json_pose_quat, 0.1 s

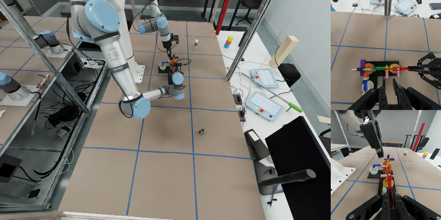R 447 -135 158, -3 83 -55, 100 6 4, 12. L 401 -25 236, 26 2 -97, 7 -100 0, 26. Camera 402 -1118 1009, -2 56 -83, 100 6 1
{"right": {"position": [0.447, -0.135, 0.158], "rotation": [0.333, -0.599, -0.647, -0.336], "gripper": 0.012}, "left": {"position": [0.401, -0.025, 0.236], "rotation": [0.004, -0.991, -0.035, -0.130], "gripper": 0.026}}

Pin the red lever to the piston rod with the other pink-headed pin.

{"right": {"position": [0.447, -0.136, 0.167], "rotation": [0.309, -0.610, -0.659, -0.313], "gripper": 0.000}, "left": {"position": [0.399, -0.007, 0.251], "rotation": [0.005, -0.991, -0.035, -0.131]}}
